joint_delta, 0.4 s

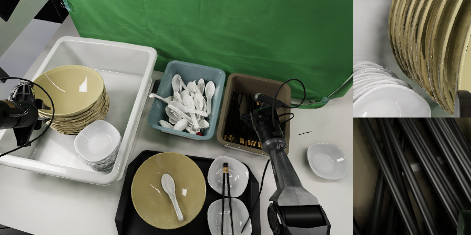R joints 16 143 -127 -21 58 44, 571 -203 35, 39 -19 -90, -26 -96 9, 24. L joints 20 78 -80 -2 66 -86, 332 402 272, 48 16 -86, 85 14 50, 21. Camera 143 -7 774, 46 13 -88, 25 -97 -1

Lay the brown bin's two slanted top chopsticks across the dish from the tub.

R500503509498488510501 L500500500500500500501
